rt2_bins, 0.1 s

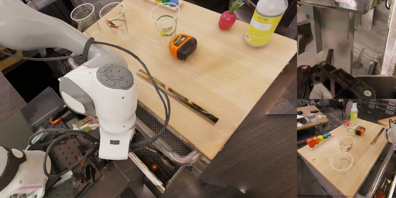R 228 -162 -101, -42 -1 -91, 91 3 -42, 87. Camera 320 -372 451, 20 46 -86, 71 -68 -20

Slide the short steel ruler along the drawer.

0 128 128 128 128 128 128 0
